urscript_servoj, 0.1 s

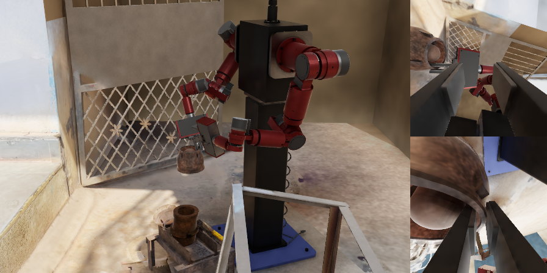R joints 135 -110 36 59 45 -81 -23, 334 -15 572, -10 45 -89, -98 12 18, 10. L joints -89 -108 92 -104 -65 83 -28, 385 114 702, 19 -98 -7, 27 -2 96, 33. Camera 940 1740 1308, -32 -88 -34, -94 34 0
servoj([2.3523, -1.9135, 0.6342, 1.0332, 0.7904, -1.4161, -0.4012]) # right
rq_move(223) # right
servoj([-1.5537, -1.8928, 1.5980, -1.8136, -1.1371, 1.4484, -0.4946]) # left
rq_move(146) # left

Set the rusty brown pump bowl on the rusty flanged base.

rq_move(255) # right
servoj([-1.6095, -1.9196, 1.6430, -1.7351, -1.0509, 1.4506, -0.6575]) # left
rq_move(151) # left
